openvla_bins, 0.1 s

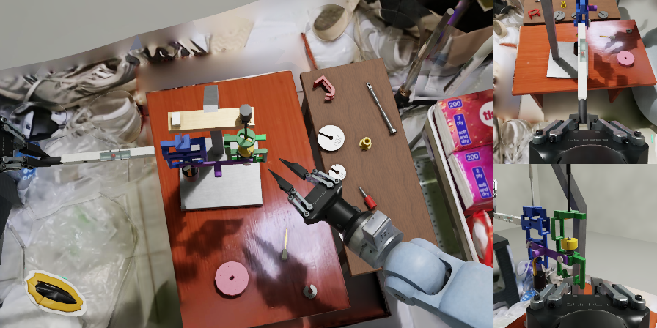R 57 7 1176, -71 -55 44, 68 -70 20, 26. L -338 -5 1123, 51 23 83, 9 95 -31, 13. Camera 1352, 0 -30 -95

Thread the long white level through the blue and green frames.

128 128 128 128 128 128 66 128 128 128 128 128 128 0
